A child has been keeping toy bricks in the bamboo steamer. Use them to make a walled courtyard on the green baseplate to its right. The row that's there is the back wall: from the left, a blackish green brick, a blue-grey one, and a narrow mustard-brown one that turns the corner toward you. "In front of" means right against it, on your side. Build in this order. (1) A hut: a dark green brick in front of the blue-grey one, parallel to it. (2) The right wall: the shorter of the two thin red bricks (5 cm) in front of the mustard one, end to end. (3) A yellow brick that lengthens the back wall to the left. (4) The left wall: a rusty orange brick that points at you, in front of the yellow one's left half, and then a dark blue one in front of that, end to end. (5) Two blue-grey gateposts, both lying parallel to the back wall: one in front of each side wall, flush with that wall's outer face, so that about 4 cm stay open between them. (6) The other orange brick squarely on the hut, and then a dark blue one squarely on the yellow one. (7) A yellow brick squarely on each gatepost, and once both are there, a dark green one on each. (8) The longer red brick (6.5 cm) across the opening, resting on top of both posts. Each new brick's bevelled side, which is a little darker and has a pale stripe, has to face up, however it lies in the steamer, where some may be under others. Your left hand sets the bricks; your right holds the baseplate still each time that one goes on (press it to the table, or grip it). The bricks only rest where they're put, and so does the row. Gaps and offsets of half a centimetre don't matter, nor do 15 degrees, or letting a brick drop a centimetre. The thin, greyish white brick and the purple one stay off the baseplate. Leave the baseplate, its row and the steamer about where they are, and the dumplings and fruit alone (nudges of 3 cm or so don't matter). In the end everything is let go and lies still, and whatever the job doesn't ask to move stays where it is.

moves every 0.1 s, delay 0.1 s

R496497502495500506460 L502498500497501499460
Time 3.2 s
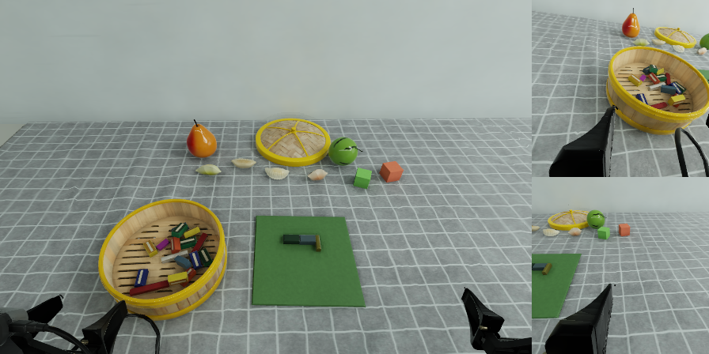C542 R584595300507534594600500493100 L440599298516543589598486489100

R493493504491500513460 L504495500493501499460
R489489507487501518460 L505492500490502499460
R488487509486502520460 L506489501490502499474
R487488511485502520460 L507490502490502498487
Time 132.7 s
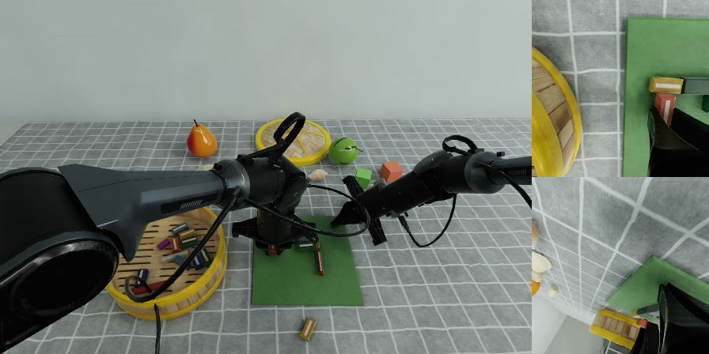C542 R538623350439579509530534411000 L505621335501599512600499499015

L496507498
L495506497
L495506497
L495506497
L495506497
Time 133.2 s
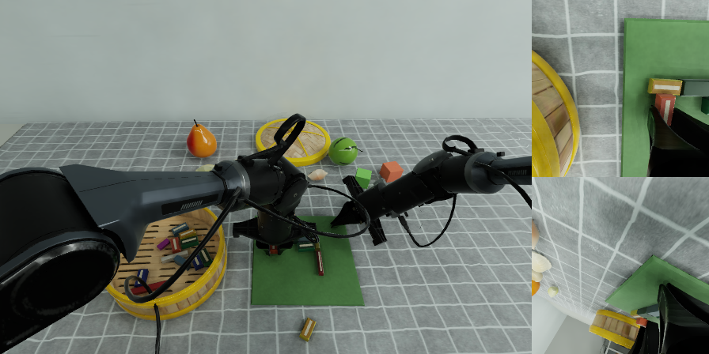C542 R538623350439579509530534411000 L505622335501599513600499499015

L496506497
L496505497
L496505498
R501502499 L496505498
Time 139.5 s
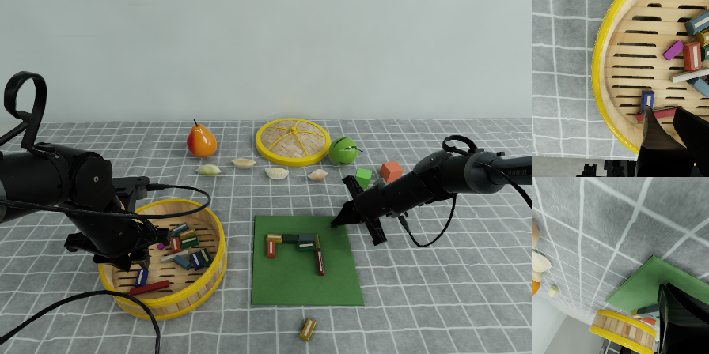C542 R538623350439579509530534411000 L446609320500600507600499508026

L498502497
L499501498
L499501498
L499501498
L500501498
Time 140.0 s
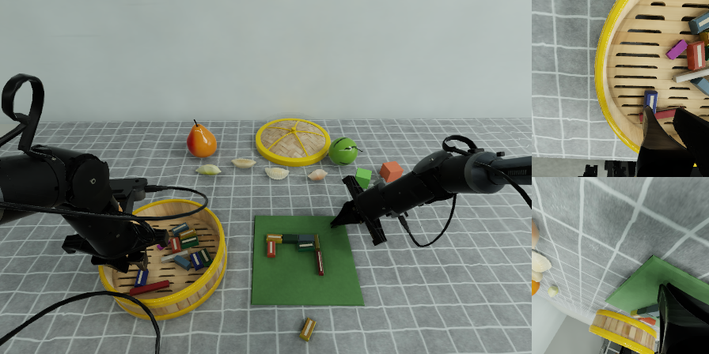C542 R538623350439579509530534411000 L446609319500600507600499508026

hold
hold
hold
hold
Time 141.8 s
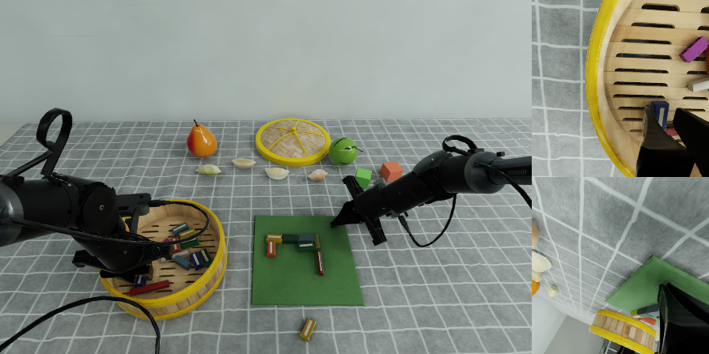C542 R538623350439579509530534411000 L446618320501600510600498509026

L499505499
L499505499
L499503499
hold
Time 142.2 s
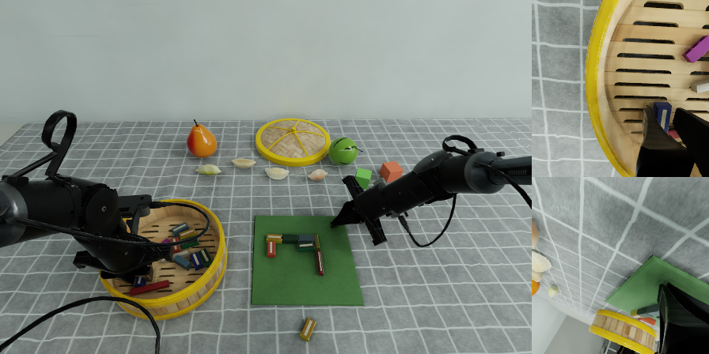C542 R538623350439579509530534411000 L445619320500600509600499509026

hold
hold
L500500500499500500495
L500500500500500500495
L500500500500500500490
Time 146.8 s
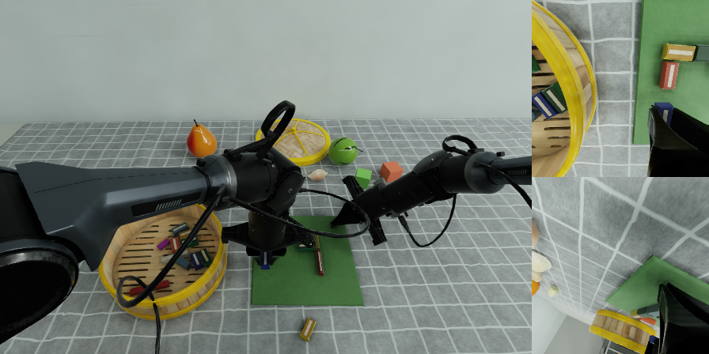C542 R538623350439579509530534411000 L501617327498600505600502500015

L510505505
L508503505
L506501504
L504499504
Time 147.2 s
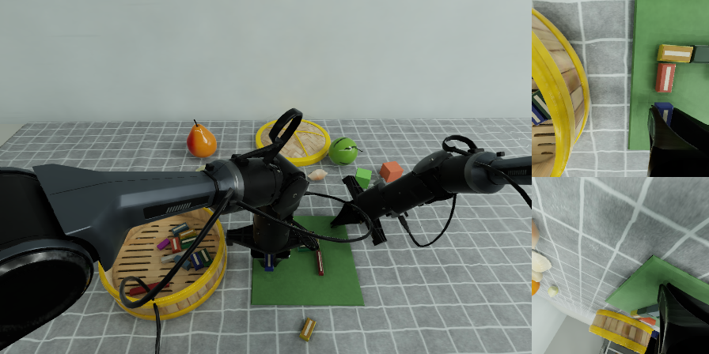C542 R538623350439579509530534411000 L503619327498600505600502499015

L504498504
L504498504
L503498503
L503499503
L502499502
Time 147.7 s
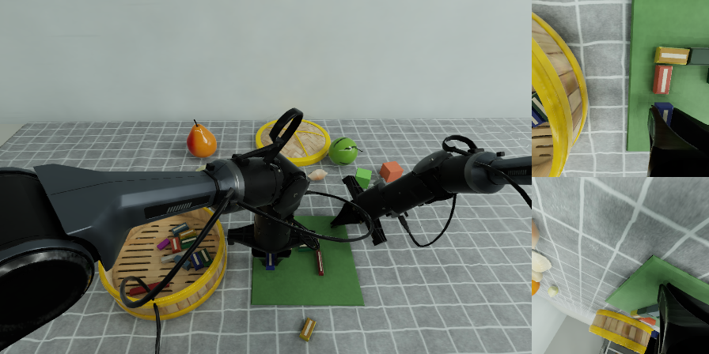C542 R538623350439579509530534411000 L504619327499600506600501499015

hold
hold
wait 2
L500504499
L501508499499499501500
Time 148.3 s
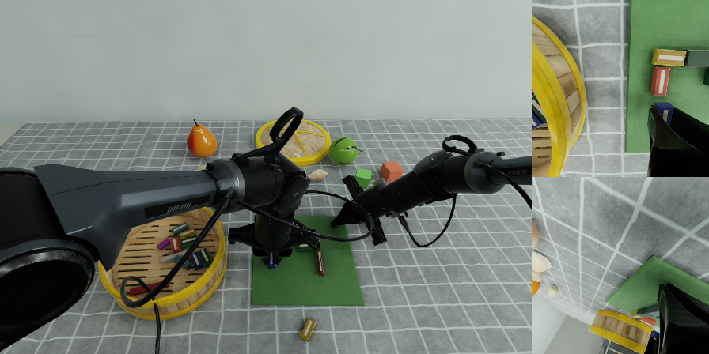C542 R538623350439579509530534411000 L504618328500600507600500499015

L501510498
L500511498
L499510499
L499508500
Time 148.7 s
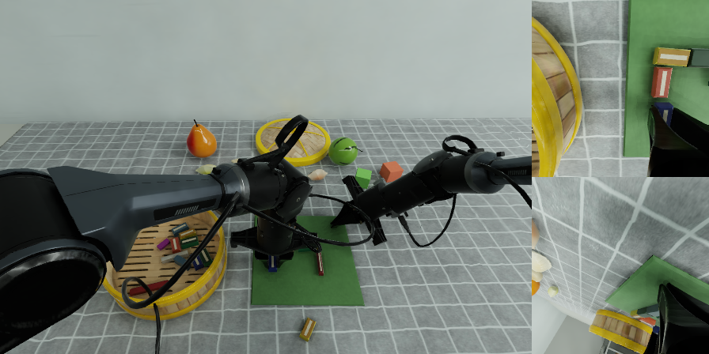C542 R538623350439579509530534411000 L505621328499600507600501500015

L498507500
L496507501
L496505500
L496504501
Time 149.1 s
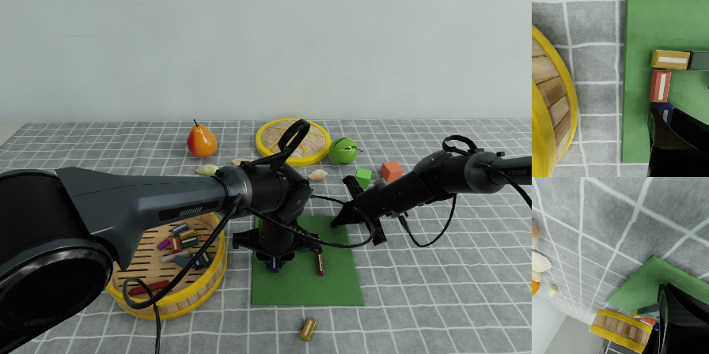C542 R538623350439579509530534411000 L505622328500600507600500499015

L496503501
L496502501
L496501501
L496501501
L497501500
L498501500
L498501500
L498501499
L498501499
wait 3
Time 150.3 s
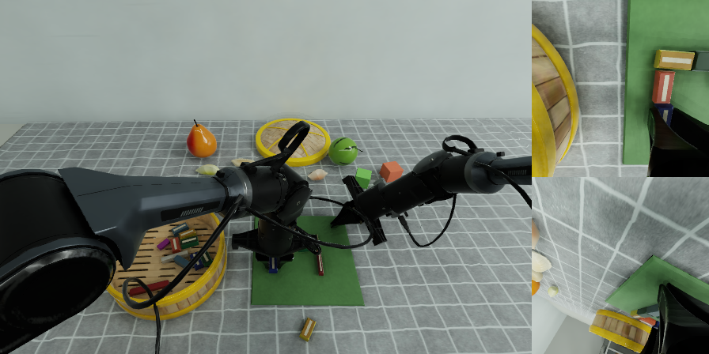C542 R538623350439579509530534411000 L505623328499600506600501499015

R501502499
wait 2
L501500500500500500526
L500500500500500500526
L501499500500500500516
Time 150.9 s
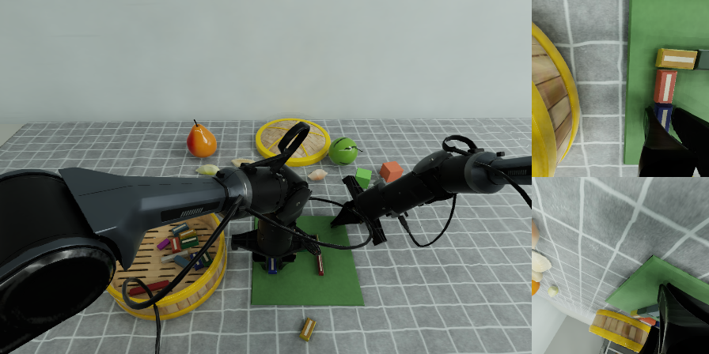C542 R538623350439579509530534411000 L504623328499600506600501499031

L501500500
L501500500
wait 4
L497486502501498500500
L494473502502497500500
L482457507507490499500
L471446511511484499500
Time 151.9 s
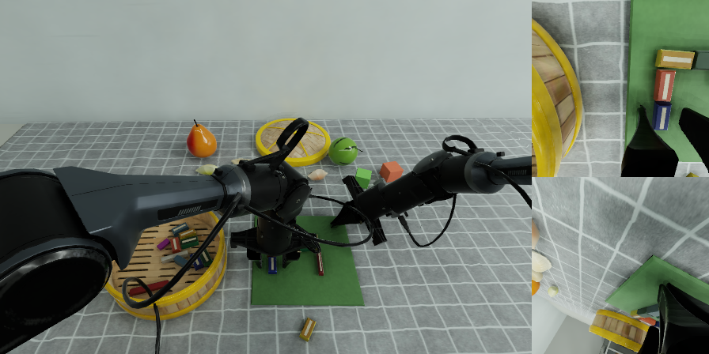C542 R538623350439579509530534411000 L504620328499600507600501501040

L461455514511482499500
L456471512509483501500
L454483511507484502500
L454489511506485502500
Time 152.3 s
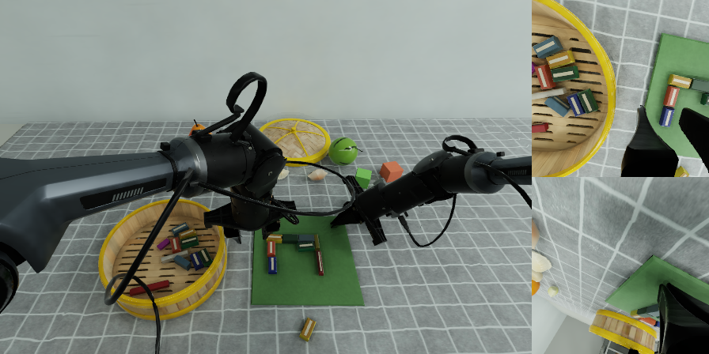C542 R538623350439579509530534411000 L493607333497598518598499518040

L454492512507485501500
L455494514507485501500
L470496510506490500500
L471498510505490500500
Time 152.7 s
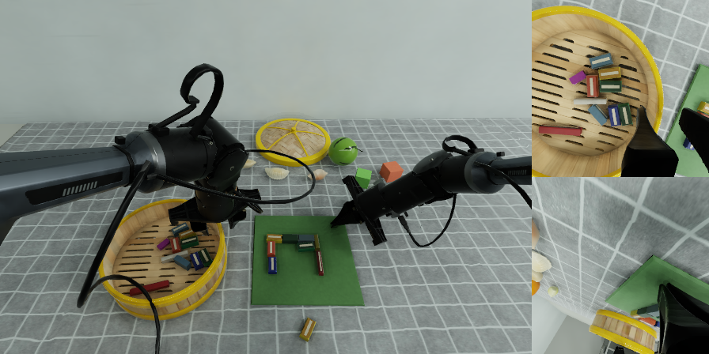C542 R538623350439579509530534411000 L478605337491597523594501534040

L469499511504489501500
L467500511504489501500
L469499510504489501500
L476502508504491500500
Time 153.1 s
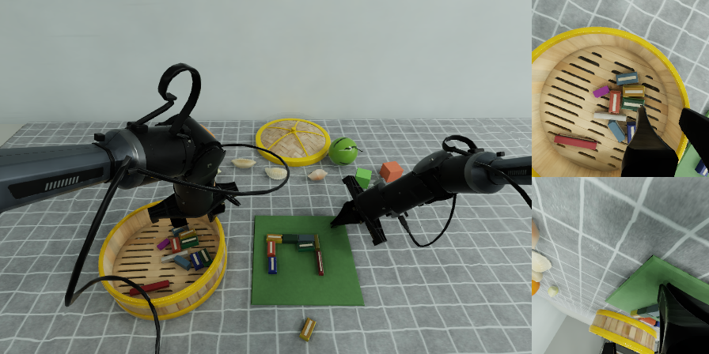C542 R538623350439579509530534411000 L468606341486596525590501544040

L482504506503493500500
L486505505503495500500
L489504504502496500500
L491505503502496500500
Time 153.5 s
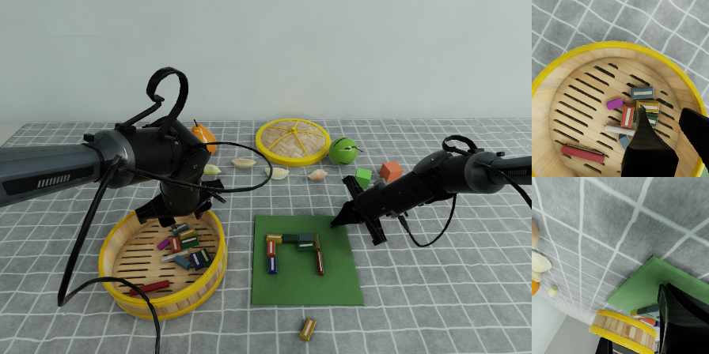C542 R538623350439579509530534411000 L462607343484595526586501551040

L492505503501496500500
L492506502501496500500
L492507502501497500500
L492507501501497500500
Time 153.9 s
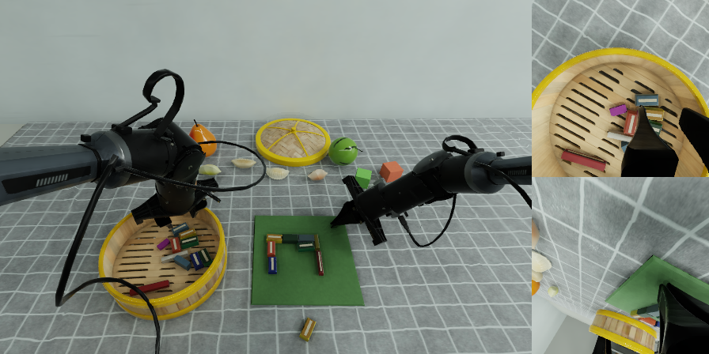C542 R538623350439579509530534411000 L459608344483595527584500554040

L495506501
L497504500
L499503499
L499503499
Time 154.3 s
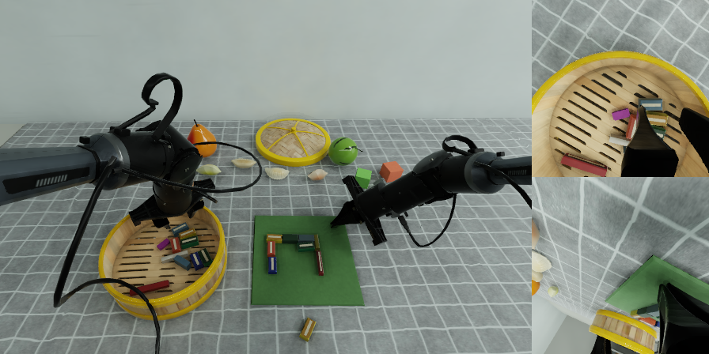C542 R538623350439579509530534411000 L458609345482595527583499556040

L499503499
L499503499
L499502499
hold
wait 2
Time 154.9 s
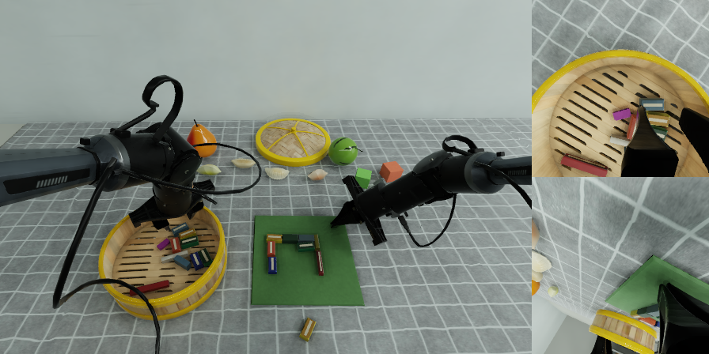C542 R538623350439579509530534411000 L458610344482595527583500556040

hold
L498508503
L497515505500500501500
L497516505
L498514504
L499511503
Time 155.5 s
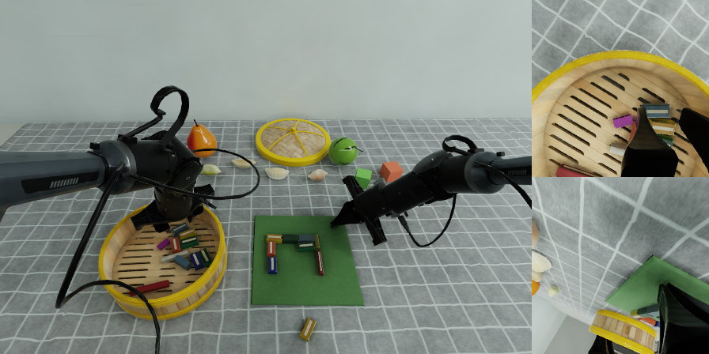C542 R538623350439579509530534411000 L457614346481594527583500556040

L499510503
L499509502
L499509502
L499509502
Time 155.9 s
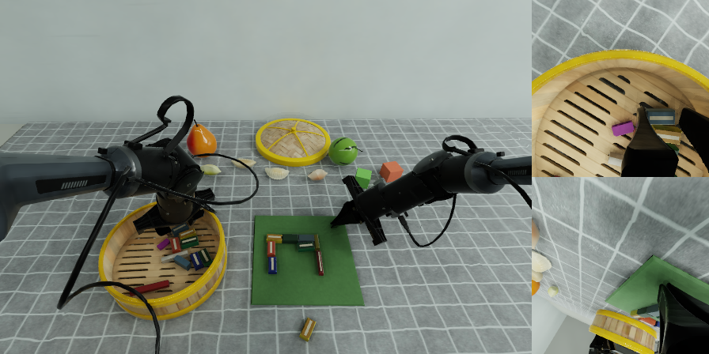C542 R538623350439579509530534411000 L456617346481594527583500556040

L499508502
L499506501
L499503501
hold
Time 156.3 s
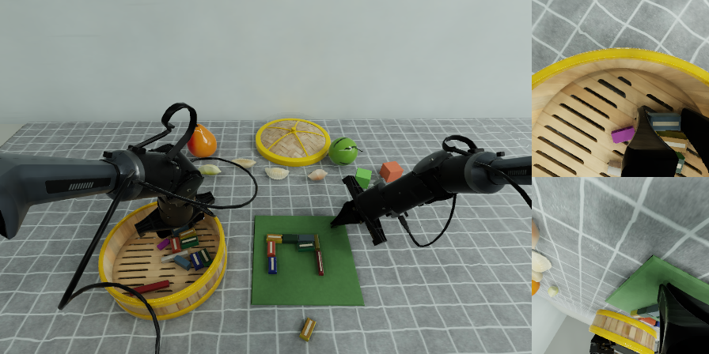C542 R538623350439579509530534411000 L456620347481594527583500556040

hold
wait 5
L500500500500500500495
L500500500500500500495
L500500499500500500490
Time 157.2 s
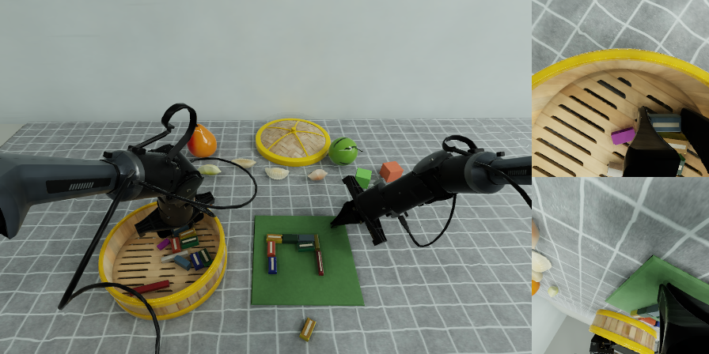C542 R538623350439579509530534411000 L456620347481594527583500556037

L500500499499500500490
L500500499499500500490
L500500499499500500490
L500500500500499500495
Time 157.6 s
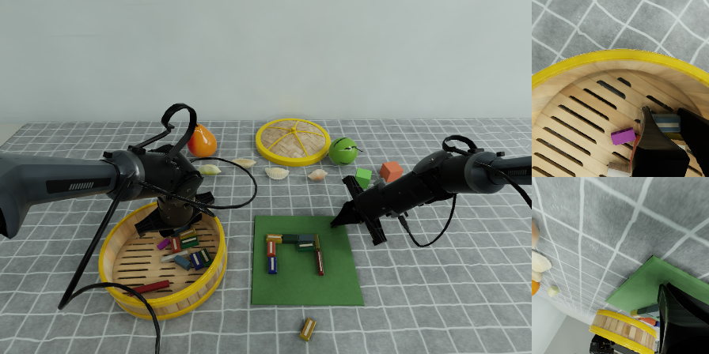C542 R538623350439579509530534411000 L456620347482594527583500556030

L501500500500499500495
L501500500500500500495
L501500500500500500505
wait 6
L503485498500501500500
L507470496500502500500
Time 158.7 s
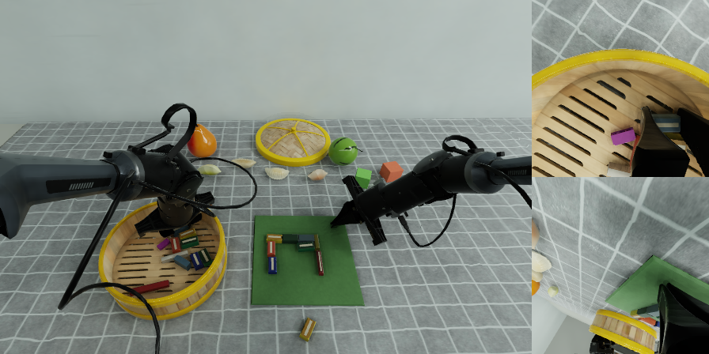C542 R538623350439579509530534411000 L456620347481594527583500556031

L521455491499507500500
L536445487500513499500
L545456484500514499500
L545470483500513499500
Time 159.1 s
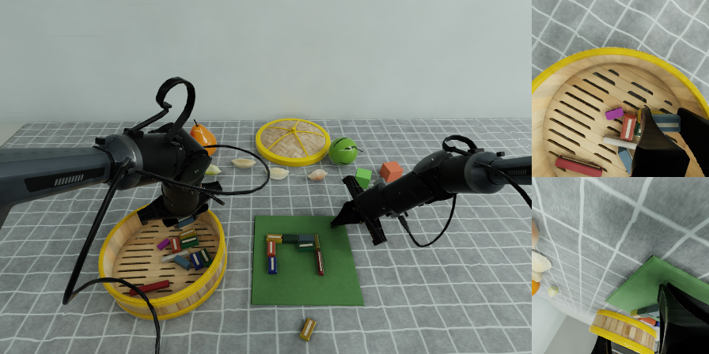C542 R538623350439579509530534411000 L462609345483595527586502550031

L544481483500511499500
L532486487501508499500
L532489487501508499500
L535492486501508499500
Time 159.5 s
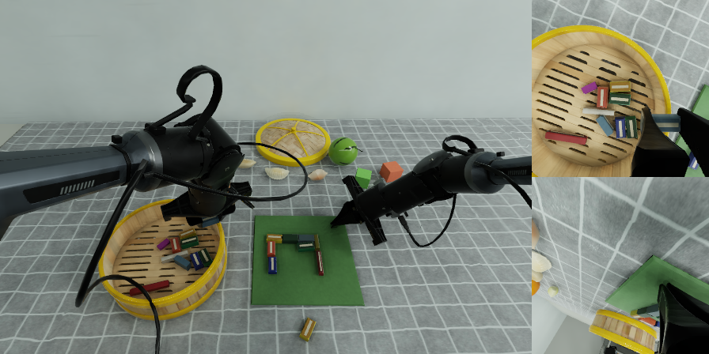C542 R538623350439579509530534411000 L475604340486595528592502540031

L541493485500509499500
L533495488500507499500
L533497488500507499500
L535498486500507499500
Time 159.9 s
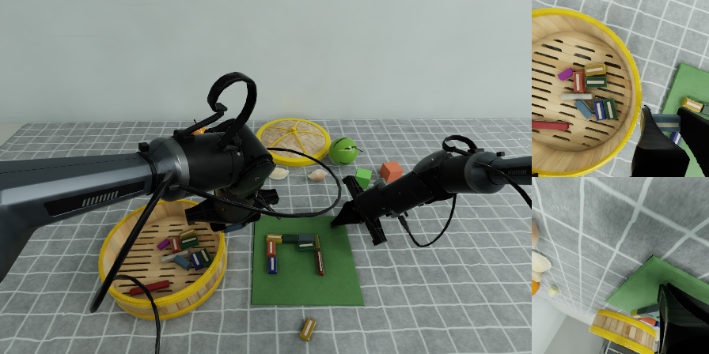C542 R538623350439579509530534411000 L487603336489595529595501531031

L541499484501509499500
L533498487501507500500
L533501487501507500500
L534503487501508500500
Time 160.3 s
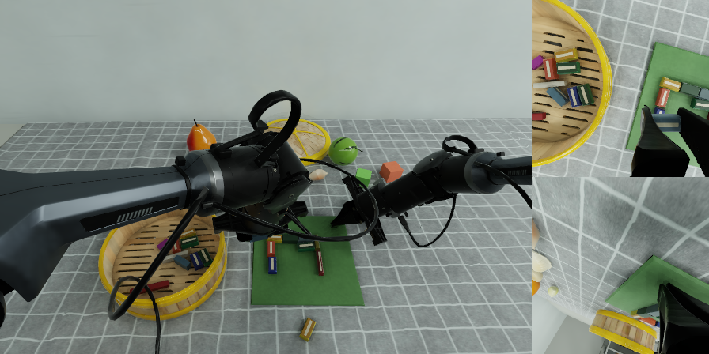C542 R538623350439579509530534411000 L498604331492595530597501523031

L539505485501509500500
L531503489501508500500
L529508490501508500500
L528513490502508500500
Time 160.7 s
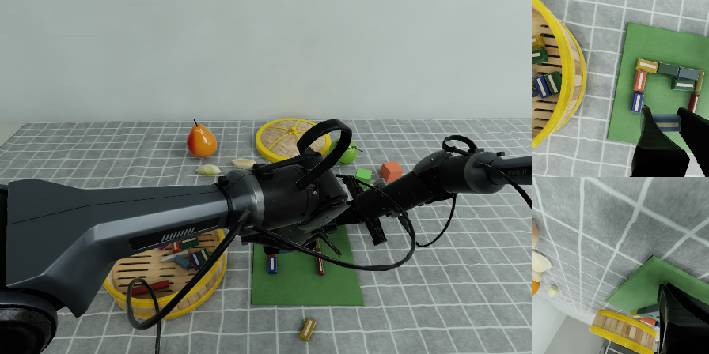C542 R538623350439579509530534411000 L509607327494595530599501515031

L530516490502509500500
L528513491502508499500
L525510494502507498500
L521508496503506497500
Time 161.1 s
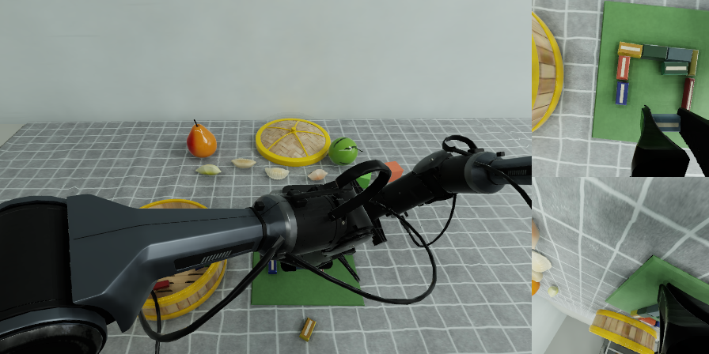C542 R538623350439579509530534411000 L516613323494595529600504507031

L518507498503505497500
L516505498503505497500
L513504498502504498500
L512502498502504498500
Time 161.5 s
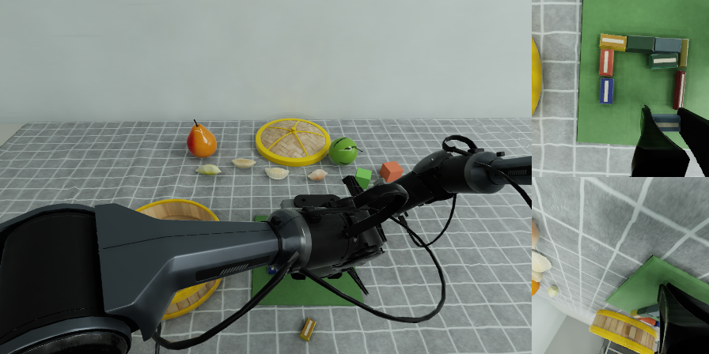C542 R538623350439579509530534411000 L520617322496595531600503503031

L511502498502503498500
L512501499502503498500
L512501499502504498500
L511499500502503498500
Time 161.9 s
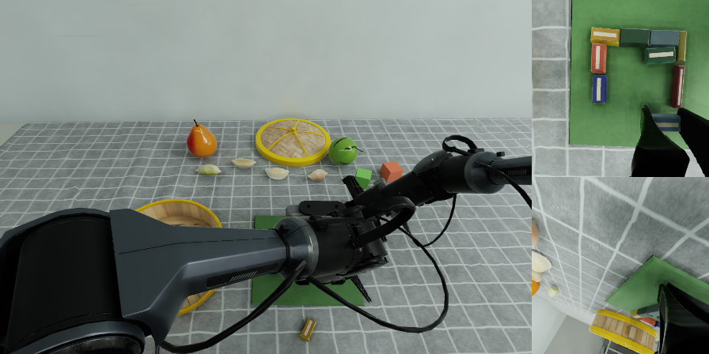C542 R538623350439579509530534411000 L522620321496595530600504502031

L509496500502503498500
L507495501502502498500
L506494501502502498500
L506494501502502498500
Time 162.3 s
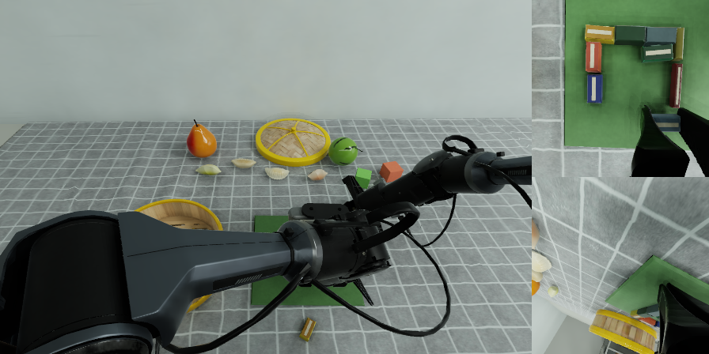C542 R538623350439579509530534411000 L523621321496595531600504501031

L506494501502502498500
L506495501501502498500
L504496500
L502497500
L501498500
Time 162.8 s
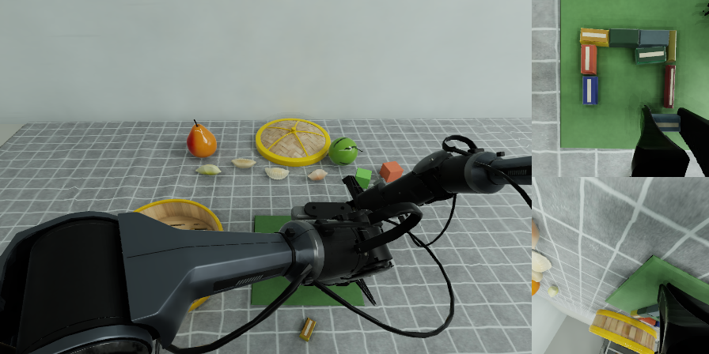C542 R538623350439579509530534411000 L524620321498595532600502500031

L500498500
L500498500
hold
hold
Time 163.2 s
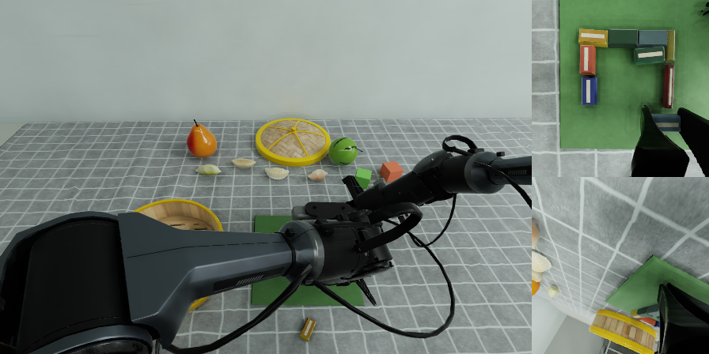C542 R538623350439579509530534411000 L524620321498595532600502499031

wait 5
L501503501
L502506502
L502506502
L501509502
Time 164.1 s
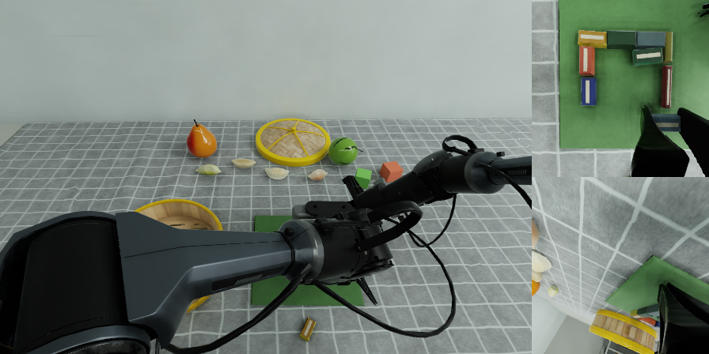C542 R538623350439579509530534411000 L525619321499595532600501499031

L500513501
L499514501
L498513503
L496512505
